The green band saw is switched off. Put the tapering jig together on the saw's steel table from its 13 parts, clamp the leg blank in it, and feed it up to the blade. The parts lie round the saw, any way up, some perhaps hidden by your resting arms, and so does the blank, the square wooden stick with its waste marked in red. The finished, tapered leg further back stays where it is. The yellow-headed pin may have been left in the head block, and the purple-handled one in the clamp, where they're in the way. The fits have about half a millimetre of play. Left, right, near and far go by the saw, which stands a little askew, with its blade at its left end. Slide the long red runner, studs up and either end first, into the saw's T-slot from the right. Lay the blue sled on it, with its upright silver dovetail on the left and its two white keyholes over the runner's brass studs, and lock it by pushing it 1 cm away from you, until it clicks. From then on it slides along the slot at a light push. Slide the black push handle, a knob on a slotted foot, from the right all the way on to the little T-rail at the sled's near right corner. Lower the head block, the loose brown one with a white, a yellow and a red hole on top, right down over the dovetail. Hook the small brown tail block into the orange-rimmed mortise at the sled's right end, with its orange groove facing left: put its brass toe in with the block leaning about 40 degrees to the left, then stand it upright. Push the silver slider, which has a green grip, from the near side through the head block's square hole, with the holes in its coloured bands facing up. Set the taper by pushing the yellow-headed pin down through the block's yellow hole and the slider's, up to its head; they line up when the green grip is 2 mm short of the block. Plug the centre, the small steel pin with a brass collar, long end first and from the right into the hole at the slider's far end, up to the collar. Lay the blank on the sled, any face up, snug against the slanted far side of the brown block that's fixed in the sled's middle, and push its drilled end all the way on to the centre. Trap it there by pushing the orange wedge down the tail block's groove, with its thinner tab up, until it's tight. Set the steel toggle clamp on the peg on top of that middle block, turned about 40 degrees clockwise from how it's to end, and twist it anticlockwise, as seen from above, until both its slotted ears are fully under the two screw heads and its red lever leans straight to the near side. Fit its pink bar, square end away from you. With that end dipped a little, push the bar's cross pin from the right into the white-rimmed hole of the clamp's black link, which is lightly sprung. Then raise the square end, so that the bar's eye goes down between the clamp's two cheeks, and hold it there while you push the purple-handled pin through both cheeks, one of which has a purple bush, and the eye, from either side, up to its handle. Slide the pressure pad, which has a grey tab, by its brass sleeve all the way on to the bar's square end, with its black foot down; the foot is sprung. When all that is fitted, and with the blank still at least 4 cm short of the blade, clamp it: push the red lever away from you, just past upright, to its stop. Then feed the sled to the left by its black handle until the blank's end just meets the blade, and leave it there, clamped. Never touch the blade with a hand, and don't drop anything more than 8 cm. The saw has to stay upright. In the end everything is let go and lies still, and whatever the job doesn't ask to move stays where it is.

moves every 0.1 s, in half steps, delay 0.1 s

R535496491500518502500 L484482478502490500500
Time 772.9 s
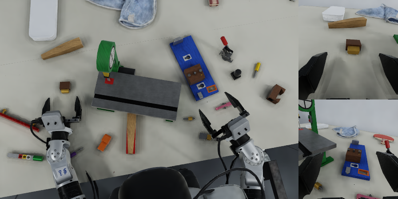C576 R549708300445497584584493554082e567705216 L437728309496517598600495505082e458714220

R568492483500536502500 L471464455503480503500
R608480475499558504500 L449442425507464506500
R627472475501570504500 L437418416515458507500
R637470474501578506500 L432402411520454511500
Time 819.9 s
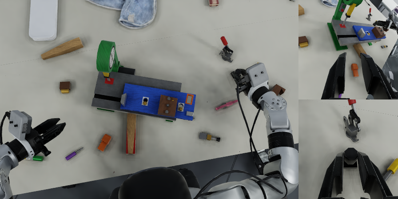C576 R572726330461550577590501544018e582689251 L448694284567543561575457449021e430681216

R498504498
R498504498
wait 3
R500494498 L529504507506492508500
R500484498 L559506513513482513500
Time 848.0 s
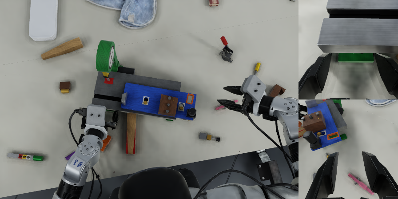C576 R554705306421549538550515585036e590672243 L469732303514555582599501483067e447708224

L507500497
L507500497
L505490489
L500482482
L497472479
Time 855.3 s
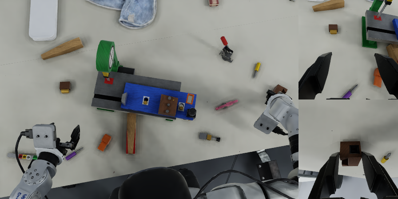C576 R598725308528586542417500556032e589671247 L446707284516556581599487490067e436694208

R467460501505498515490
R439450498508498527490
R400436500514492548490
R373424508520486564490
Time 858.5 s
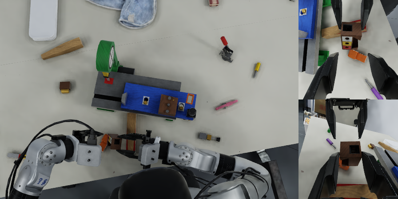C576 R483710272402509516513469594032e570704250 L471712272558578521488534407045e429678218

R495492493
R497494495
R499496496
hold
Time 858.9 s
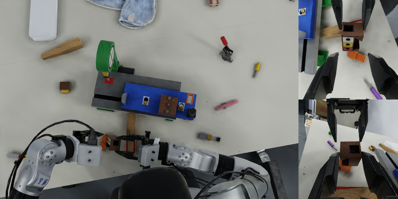C576 R482710272402508515512470595032e570705250 L471712272558579521489534406045e429678218

hold
hold
hold
L507508506502502500500
L514516509
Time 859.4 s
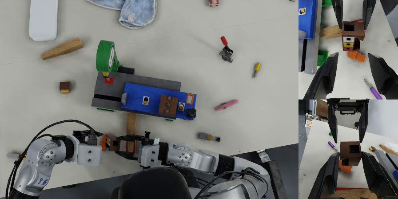C576 R482709271401508515512470595032e570705250 L471712272559578521489534407045e429679218

L516524510
L515526505
L510518502
L510514502
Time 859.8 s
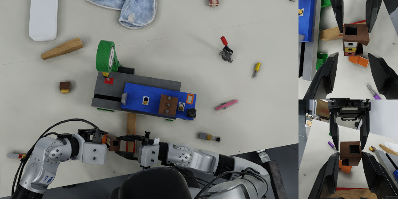C576 R482709271401508515512470595032e570705250 L474715273558578521488534407045e430681220

L511514505
L511512505
L509514504
L509514504
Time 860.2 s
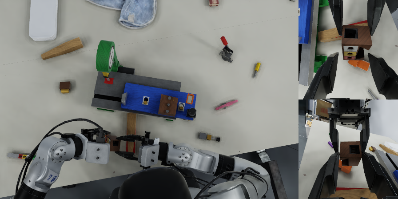C576 R482709271401508515512470595032e570705250 L475717274558578521488534407045e430683221

L511512505
L507508504502500500460
L504504501502500500460
L502502500502502500469
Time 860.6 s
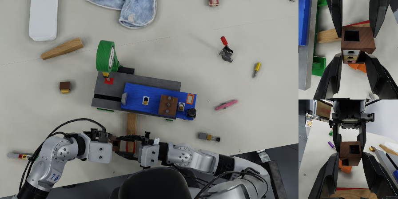C576 R482709271401508515512470595032e570705250 L476718274558578521488534407032e430684222

L502502500502502500469
L502500500502502500469
hold
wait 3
R500500502502500500514
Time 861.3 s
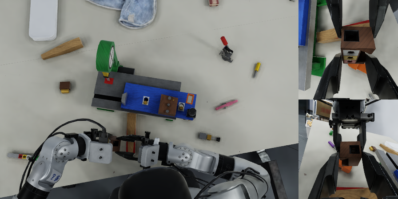C576 R482709271401508515512470595032e570705250 L476719274558579521488534407032e430684222

R500500502502500500514
R500500500500500500511
hold
hold
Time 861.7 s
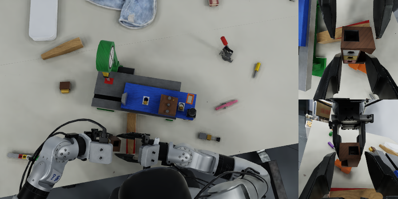C576 R482709271401508515512470595044e570705250 L476719274558578521487535407032e430684222

hold
hold
R511500498
R519498496
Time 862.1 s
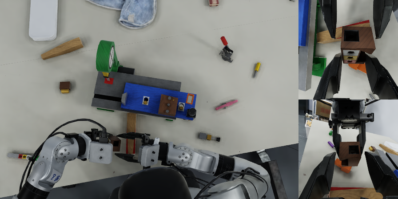C576 R482710271402508515512470595044e570704249 L476719274558579521487535407032e430684222

R524496495
R515494497
R513494499
R515496497
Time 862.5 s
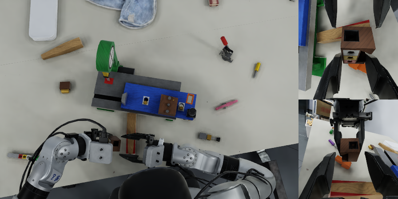C576 R485709271402508515512469594044e573703248 L476719274558579521487535407032e430684222

R517498496
R517496496
R515496497
R511496498
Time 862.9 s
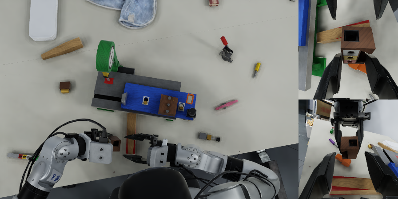C576 R488709271402508515512469594044e575702247 L476719274558579521487535407032e430684222

R504498499
hold
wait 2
R519478515498502502500
R536454531497502503500
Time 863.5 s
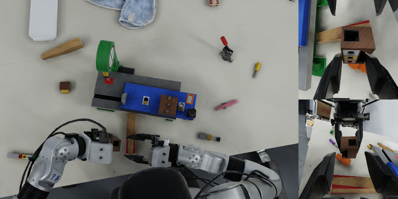C576 R490708271402508515512470595044e577699247 L476719274558579521487535407032e430684223

R555422547494506507500 L510476519508514510490
R563404555490510508500 L520452537516526522490
R570398563482516508500 L526444549525542536490
R573398568475520509500 L522454548527548545490
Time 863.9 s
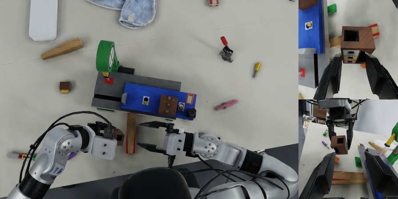C576 R501695280402509520518476595044e584687248 L480709281554581522470543415032e432682232

R586426575465526509500 L517462551530552550490
R597450579459530507500 L513468550531554552490e530452583
R609482582461534508500 L511474552531554552490e533446573
R613496579470536507500 L511476552531554552490
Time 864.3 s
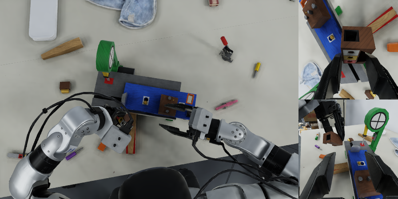C576 R518690291407516533534503594044e589672244 L485700290537589526431545443032e437676248

R619510570478534505500 L511482552531554552490
R622520560484532500500 L508480553536554551490
R624532551486530499500 L506488555536556551490e539450537
R625544545484530496500 L506494557538556552490e538448531
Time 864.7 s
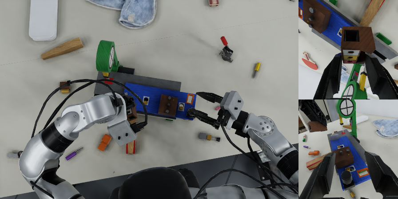C576 R538695299414520547550517585044e590669239 L490695299521591535406529481032e444669258

R609554543489522493500 L499516551532552548490
R593562544494514490500 L496534544529546544490
R559546530498508491500 L489540532522532532490
R535534510496506491500 L486538524518522520490
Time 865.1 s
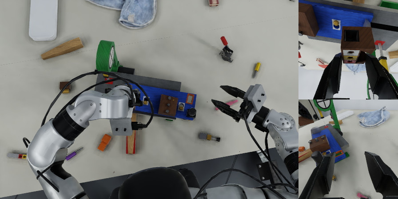C576 R553703306419523554558520579044e590672239 L491700306511588546401506513032e449665262

R516514500497502493500 L489524514510510510490e497500497
R511502505 L496506509507504506490e498492500
R511500505 L496498507
R511498507 L496498507
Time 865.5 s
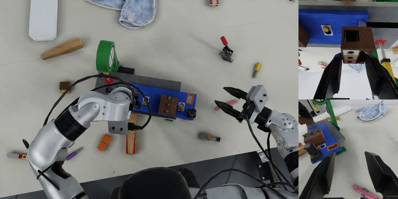C576 R554705305420525554559521578044e590674239 L489703307510587548402501518032e449666262

R507496506 L498496508
R505498505 L497494505
R502498502 L499494506
L499496504
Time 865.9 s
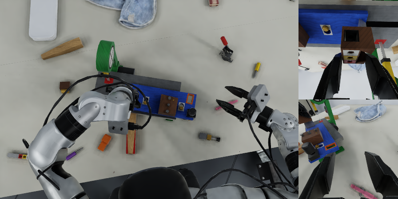C576 R555705306420525555560519578044e590673240 L489703307509587549402501518032e449666262

hold
hold
hold
L502504502
L501508504
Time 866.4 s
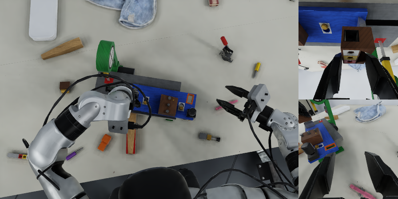C576 R555705306420525555559519578044e590673240 L489703308509586550402500517032e449666262

L499508504
L498506502
L498504498
L500504498
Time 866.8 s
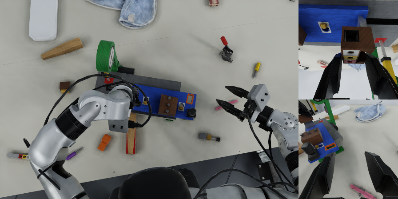C576 R555705306420526555560519578044e590673240 L489703308509586550401500517032e449666262

L500504498
L500504498
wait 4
L500504500
L500508500
L498508500
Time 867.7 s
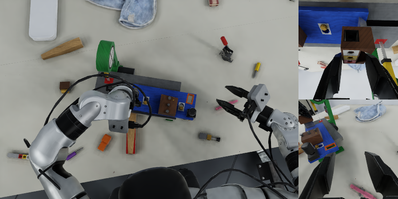C576 R555705306420526555560519578044e590673240 L489704308509587549401500517032e449667262

L500508500
L500508500
L500510500
L502506500
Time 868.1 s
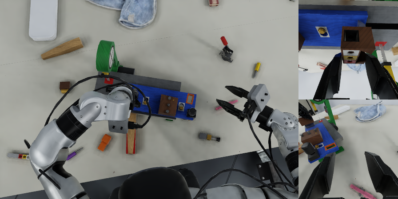C576 R555705306420526555560519578044e590673240 L489706308509587549401500517032e449667262

hold
hold
hold
L500506500
L500512500
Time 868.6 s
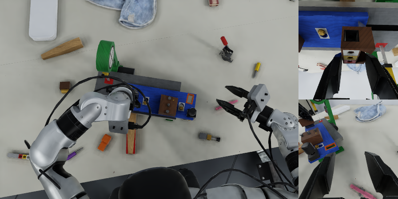C576 R555705306420526555560519578044e590673240 L489707308509587549401500517032e449668262

L500510500
L502510500
L502512500
L502510500
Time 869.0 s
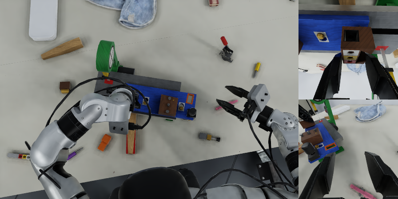C576 R555705306420526555560519578044e590673240 L489709308509587549401500517032e449669262

L502510500
L502512500
L502510500
L502506498
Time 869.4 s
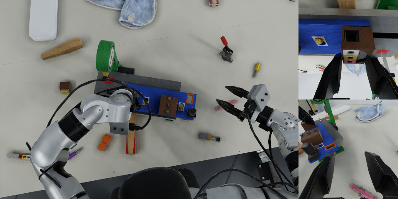C576 R555705306420526555560519578044e590673240 L489711308509586550401500517032e449670262

L502504498
L500504498
L500504498
L500504498
L500504498
L500504498
L500504498
L500504498
L500504498
L500504498
L500504498
L501504496
L501504496500500500519
L500504498500500500519
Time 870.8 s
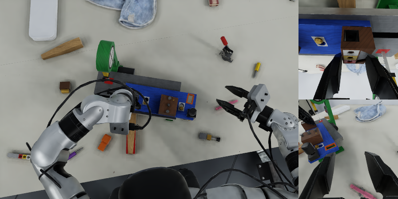C576 R555705306420526555560519578044e590673240 L489711308509586550401500517034e449671261

L500502498500500500515
L501492504
L501492504
L499492504
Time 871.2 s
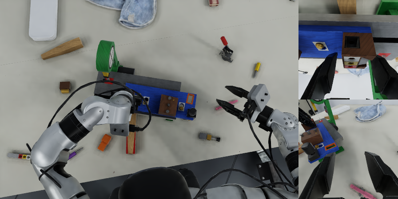C576 R555705306420526555560519578044e590673240 L489712307509587549401501517049e449671261

L500494502
L499486496
L496478489
L497474485
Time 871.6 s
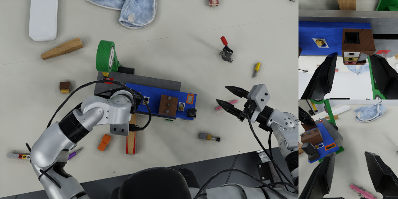C576 R555705306420526555560519578044e590673240 L489710307508586551401500517049e448670261

L500474482
L489474485497486485500
L478474487496470470500
L467476491496454456500
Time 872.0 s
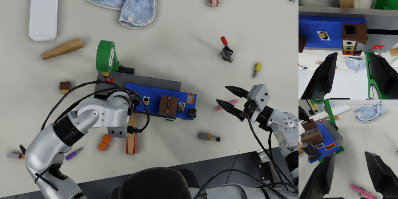C576 R555705306420526555560519578044e590673240 L486705305510585551401506509049e444669258

L467478492495446448500
L464480496497440442500
L467480499497440440500
L467482501497440440500
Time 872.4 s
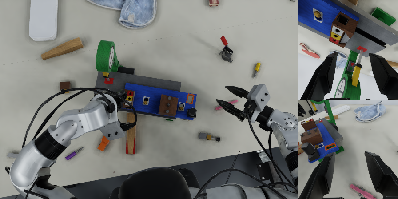C576 R555705306420526555560519578044e590673240 L478703304517582554411537473049e437672249

L467484501499440440500
L463486502499440442500
L462486504499440442500
L460488505499440442500
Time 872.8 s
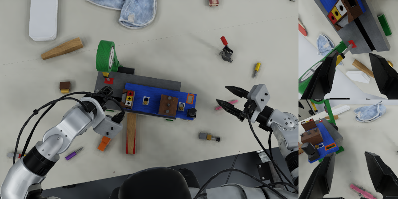C576 R555705306420526555560519578044e590673240 L471701304523576561444561445049e432675240

L458492505499438442500
L456494504499438442500
L456496504499438442500
L454498506499438442496
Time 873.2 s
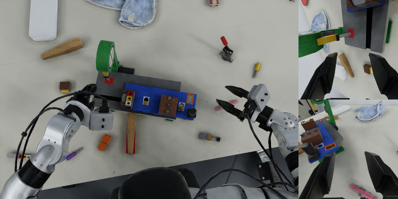C576 R555705306420526555560519578044e590673240 L464701305525569568492572431049e431679234

L451500507496436444500
L453504508496436444500
L452510505496438444500
L450516505496438444500
